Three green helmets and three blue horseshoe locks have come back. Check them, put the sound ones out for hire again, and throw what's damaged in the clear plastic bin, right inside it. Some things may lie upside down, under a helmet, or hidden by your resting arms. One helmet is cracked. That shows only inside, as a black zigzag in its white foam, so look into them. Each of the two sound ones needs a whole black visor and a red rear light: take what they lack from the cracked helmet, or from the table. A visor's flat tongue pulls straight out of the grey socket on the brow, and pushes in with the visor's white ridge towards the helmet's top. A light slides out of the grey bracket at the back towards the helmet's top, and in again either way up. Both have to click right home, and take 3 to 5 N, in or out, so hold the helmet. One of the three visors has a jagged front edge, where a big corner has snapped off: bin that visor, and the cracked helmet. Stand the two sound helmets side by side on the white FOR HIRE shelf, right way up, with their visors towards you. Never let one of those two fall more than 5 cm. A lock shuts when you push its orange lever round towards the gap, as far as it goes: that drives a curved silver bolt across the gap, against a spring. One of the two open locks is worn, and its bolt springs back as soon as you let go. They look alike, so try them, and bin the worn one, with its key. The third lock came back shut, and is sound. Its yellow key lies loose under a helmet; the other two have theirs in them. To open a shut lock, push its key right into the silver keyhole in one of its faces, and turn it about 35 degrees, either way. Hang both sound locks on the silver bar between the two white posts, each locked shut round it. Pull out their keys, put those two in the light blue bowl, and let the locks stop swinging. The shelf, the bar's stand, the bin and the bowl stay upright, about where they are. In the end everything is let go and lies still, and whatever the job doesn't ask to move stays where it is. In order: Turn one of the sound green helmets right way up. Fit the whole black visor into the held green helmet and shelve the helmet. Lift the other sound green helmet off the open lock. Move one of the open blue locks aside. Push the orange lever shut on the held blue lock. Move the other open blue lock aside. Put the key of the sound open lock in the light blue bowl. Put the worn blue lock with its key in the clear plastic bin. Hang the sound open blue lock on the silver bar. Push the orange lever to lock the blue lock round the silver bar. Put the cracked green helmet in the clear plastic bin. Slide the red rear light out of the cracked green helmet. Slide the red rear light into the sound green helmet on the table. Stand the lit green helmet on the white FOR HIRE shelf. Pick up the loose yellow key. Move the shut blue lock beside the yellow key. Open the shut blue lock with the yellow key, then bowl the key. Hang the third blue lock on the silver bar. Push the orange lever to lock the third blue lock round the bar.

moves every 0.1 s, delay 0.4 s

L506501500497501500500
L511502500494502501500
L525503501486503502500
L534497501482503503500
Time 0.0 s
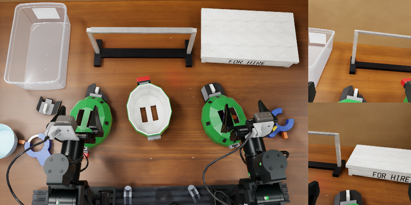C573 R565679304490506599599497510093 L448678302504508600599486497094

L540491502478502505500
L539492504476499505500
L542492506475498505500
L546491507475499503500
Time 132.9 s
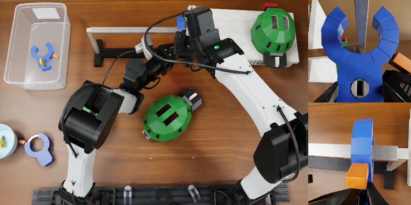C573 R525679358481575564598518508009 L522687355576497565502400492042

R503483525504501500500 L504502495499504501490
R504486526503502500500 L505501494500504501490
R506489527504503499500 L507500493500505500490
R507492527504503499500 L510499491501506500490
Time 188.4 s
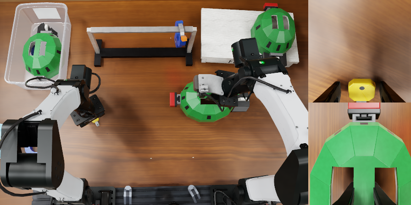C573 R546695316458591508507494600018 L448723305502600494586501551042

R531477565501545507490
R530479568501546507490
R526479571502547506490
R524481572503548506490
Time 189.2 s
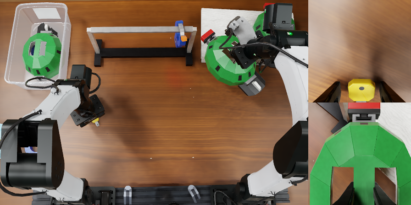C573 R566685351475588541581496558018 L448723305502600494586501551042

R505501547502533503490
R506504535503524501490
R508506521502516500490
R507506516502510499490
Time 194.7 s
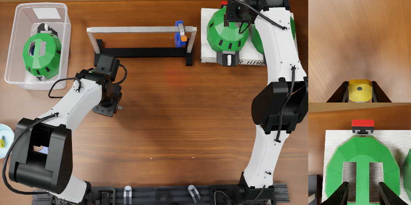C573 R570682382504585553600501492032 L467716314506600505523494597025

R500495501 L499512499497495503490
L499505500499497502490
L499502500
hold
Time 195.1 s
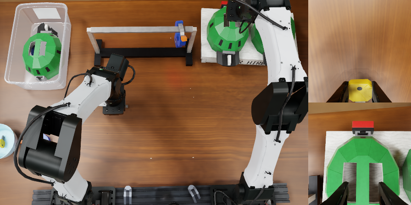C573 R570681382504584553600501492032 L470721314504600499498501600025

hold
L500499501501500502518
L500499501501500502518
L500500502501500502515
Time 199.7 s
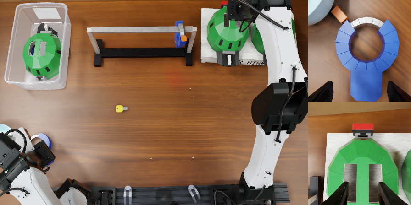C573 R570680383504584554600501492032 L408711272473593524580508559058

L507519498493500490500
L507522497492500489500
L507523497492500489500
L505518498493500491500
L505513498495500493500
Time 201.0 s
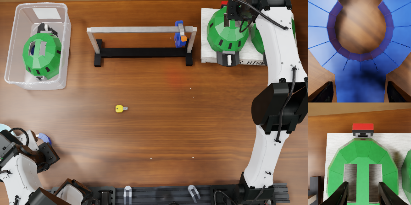C573 R570680383504584554600501492032 L411722270490599512581501559058

L498499501500500500460
L498499501500500500460
L498494502501500502490
L498489502503500504490
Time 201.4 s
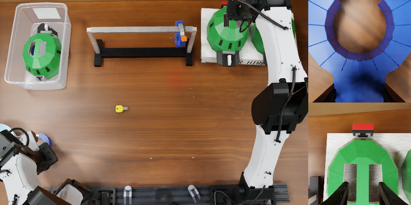C573 R570680383504584554600501492032 L411722270491599511581501559042

L503481505506502507490
L508474509508504510490
L526479517507510508490
L543487520504514504490
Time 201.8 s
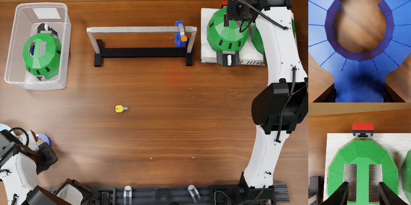C573 R570680383504584554600501492032 L411722270491599511581501559042

L556496521501516501490
L561501520500514499490
L561503519499513499490
L560503519498511499490
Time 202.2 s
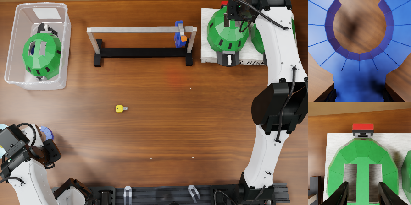C573 R570680383504584554600501492032 L417715275484597520587503550042

L557500523499511500490
L557494531503511500490
L558490536505512499490
L559491535504514499490
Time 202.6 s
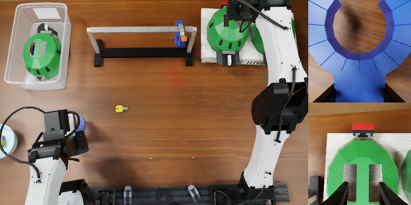C573 R570680383504584554600501492032 L440715283493597522597502523042

L560492534503515499490
L562491534504517499490
L562491534504518499490
L562492533503519498490
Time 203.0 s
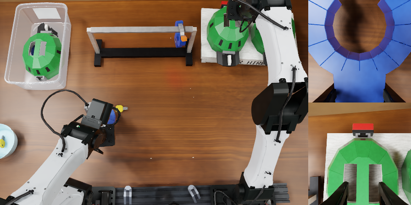C573 R570680383504584554600501492032 L461717291498598520600501502042

L551497527502517499490
L541502521501515499490
L524508511499510501490
L513512506498507501490
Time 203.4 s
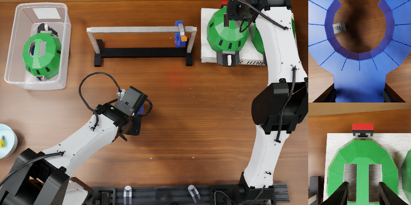C573 R570680383504584554600501492032 L482716300503598520598501482042

L506509504498504501490
L505505504499503500490
L505500505
L503500503
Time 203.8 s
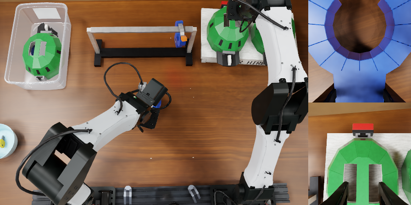C573 R570680383504584554600501492032 L493720305504599517596501470042

L503500503
L503500503
L503500503
L503500503
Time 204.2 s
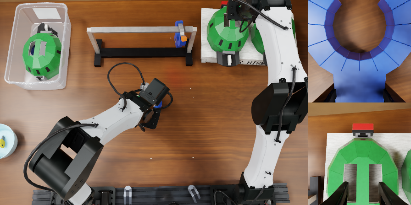C573 R570680383504584554600501492032 L494722306503599515595502470042

L502500502
hold
hold
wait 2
L500500500500500500517
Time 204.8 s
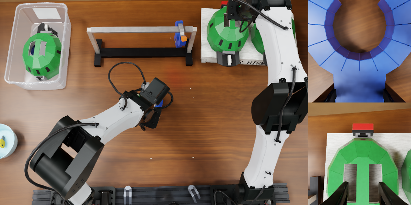C573 R570680383504584554600501492032 L494722306503599515595502468042

L500500500500500500517
L500500500500500500515
L500498500
L500497500
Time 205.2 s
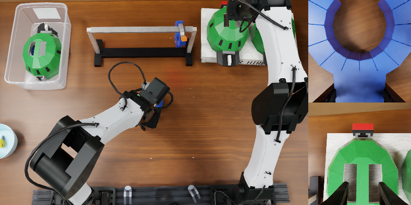C573 R570680383504584554600501492032 L494722306503599516594502467043

L500497500
L500494501501500499500
L501491502502500499500
L503481504505500497500
L504472506507500495500
L504462508510501492500
L503458508512503491500
L495466507513511491500
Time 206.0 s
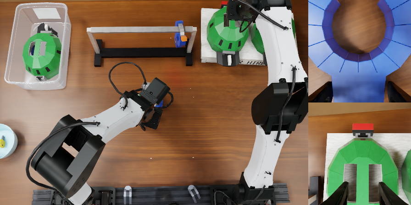C573 R570680383504584554600501492032 L494723307503599515594502467058

L487476505513518491500
L475490501512526493500
L471499497511533495500
L473501496512538495500
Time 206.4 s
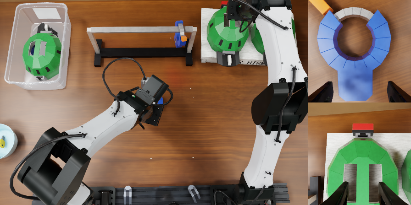C573 R570680383504584554600501492032 L497712310512596526594497465058

L476501494513541494500
L479500494514543493484
L481499493515544492484
L484497493516544491492
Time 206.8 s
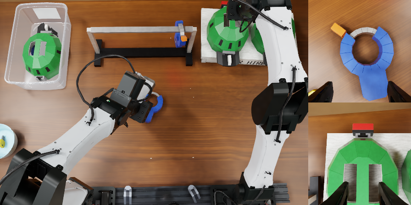C573 R570680383504584554600501492032 L490707314528589535584495446058

L485499491516544491500
L487501492514543490500
L489494499518541489500
L492494504518535489500
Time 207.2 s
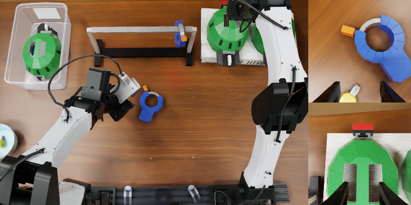C573 R570680383504584554600501492032 L480706317546582533559500420043

L495499504515529489500
L499505502510520491500
L500507501507513493500
L502502499504507495500
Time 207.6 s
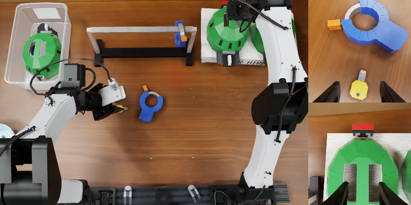C573 R570680383504584554600501492032 L473709315562576519526503403043

L501498499502503496500
L501496499500501496500
L501497499499500496500
L501497499499500497500
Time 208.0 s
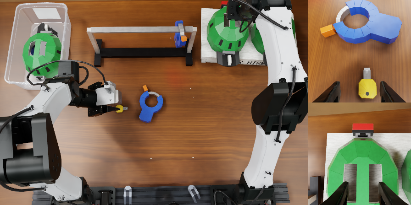C573 R570680383504584554600501492032 L471711316569571511506510401043

L500498498499499497500
L500498499
hold
hold
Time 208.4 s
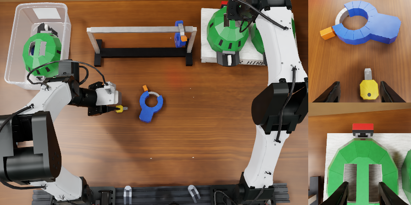C573 R570680383504584554600501492032 L472711316570570511504512401043

hold
hold
L500501498
L500504498498499499500
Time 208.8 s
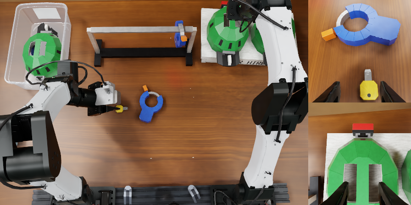C573 R570680383504584554600501492032 L472711316572569511504512401043

L500507496497498499500
L500514495495498498500
L500521492493497498500
L501527492492498498500
L501527491491498498500
L501522493493499499500
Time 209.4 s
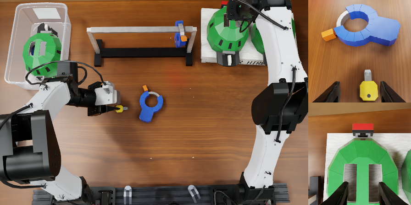C573 R570680383504584554600501492032 L472711316573568511505511401043

L501516494495499499500
L501510495497499500500
L501507496
L501505496
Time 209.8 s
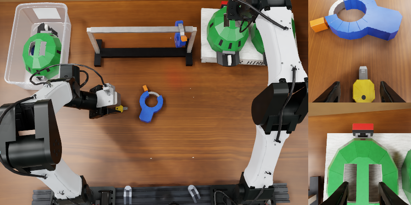C573 R570680383504584554600501492032 L471718315574567507506503400043

L501505495
L501505495
L501505495
L501504495
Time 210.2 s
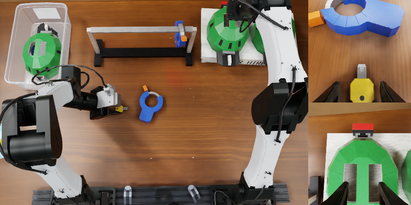C573 R570680383504584554600501492032 L471720315574567506507502400043

L501503497
L500502498
hold
hold
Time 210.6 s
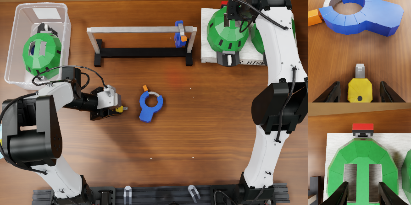C573 R570680383504584554600501492032 L472721314574567506507501400043

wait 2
R495502494500501501500 L500500500500500500460
R490504487499502501500 L500500500500500500460
R477509469497505500500 L500500500500500500476
R467512457497507500500 L500500500500500500475
